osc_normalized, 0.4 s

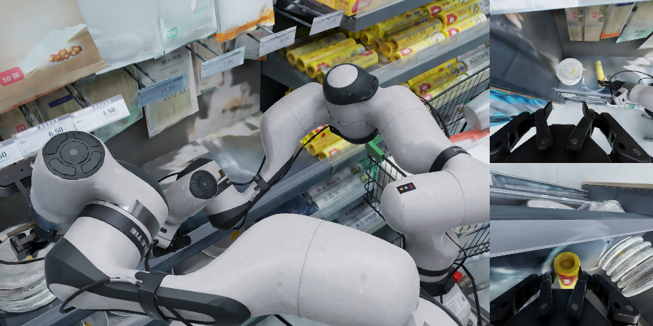R 568 139 22, 51 41 -75, -13 90 41, 48. L 367 325 364, 49 12 -86, 9 -99 -9, 71. Camera -264 384 1052, 58 -45 -68, -61 -79 0

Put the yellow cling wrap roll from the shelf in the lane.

[-0.043, -0.228, 0.339, 0.026, 0.075, -0.110, 0.82, 0.000, 0.000, 0.000, 0.000, 0.000, 0.000, -0.62]
